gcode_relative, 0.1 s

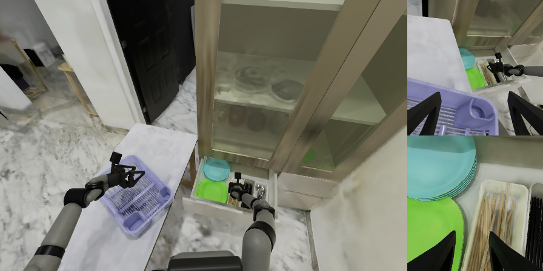R 547 -235 -232, 66 2 -75, -11 -99 -12, 35. L 385 279 267, 60 -67 -44, -57 -74 35, 71. Camera -59 7 986, 67 -3 -74, -4 -100 0

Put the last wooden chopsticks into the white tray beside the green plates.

T1 G91 G1 X0.2 Y1.5 Z7.5 A-1.2 B-0.5 C1.3 S45.3
T2 G91 G1 X0.0 Y0.0 Z0.0 A0.0 B0.0 C0.0 S71.6
